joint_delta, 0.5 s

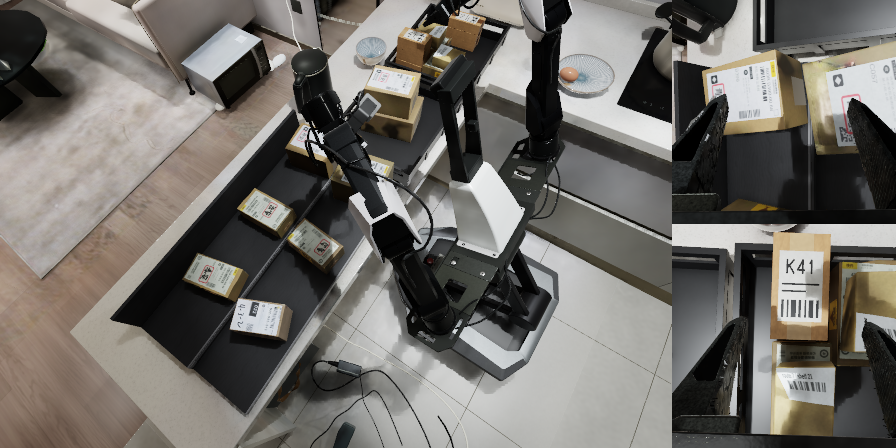R joints -23 88 -99 38 24 -12, 444 -410 219, 65 4 -76, 6 -100 0, 69. L joints -33 85 -112 55 -7 69, 366 149 278, 40 -59 -70, -88 -3 -48, 71. Camera -2 564 929, 33 -28 -90, -79 -60 -11

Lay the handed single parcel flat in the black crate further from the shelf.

done
